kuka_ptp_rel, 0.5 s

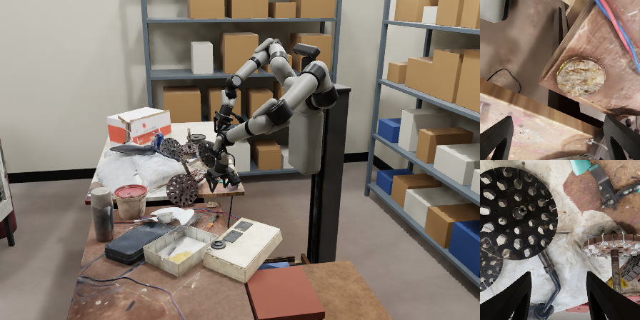R joints -55 109 -68 -140 -76 -34 -25, 299 -298 205, 38 0 -93, 0 100 0, 43. L joints -63 21 -86 -85 -123 -49 8, 396 3 47, 7 -20 -98, 93 37 -1, 69. Camera 924 1694 820, -33 -88 -34, -94 35 0

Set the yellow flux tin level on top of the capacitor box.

R: GRIP(44.5)
L: PTP_REL {A1 -3.88, A2 -3.10, A3 -5.28, A4 5.06, A5 0.02, A6 4.63, A7 4.91}
L: GRIP(70.3)
